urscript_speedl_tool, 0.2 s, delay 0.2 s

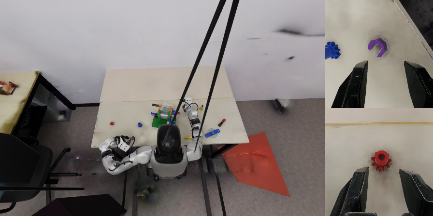R 189 1066 618, -3 70 71, 100 0 4, 33. L -273 1048 316, 36 88 31, -55 47 -69, 37. Camera 1119, -1 87 49, 100 1 0

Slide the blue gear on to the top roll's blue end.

speedl(in_tool([0.000, 0.000, 0.000, 0.00, 0.00, 0.00]), a=5) # right
rq_move(154) # right
speedl(in_tool([-0.024, -0.056, 0.021, -0.26, -0.39, 0.52]), a=5) # left
rq_move(142) # left
